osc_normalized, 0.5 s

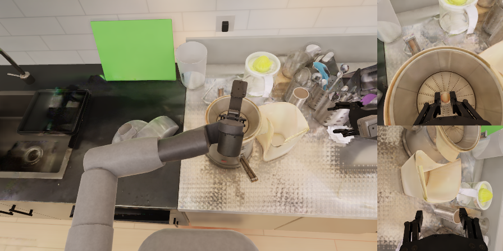R 470 -367 323, 35 57 -74, 76 28 58, 61. L 531 -82 238, 70 -14 -70, -20 -98 0, 16. Camera 99 3 911, 50 9 -86, 5 -100 -7

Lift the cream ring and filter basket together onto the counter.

[0.084, 0.290, -0.103, -0.126, -0.177, 0.503, -0.70, -0.027, 0.155, 0.288, -0.002, 0.012, -0.136, 1.00]
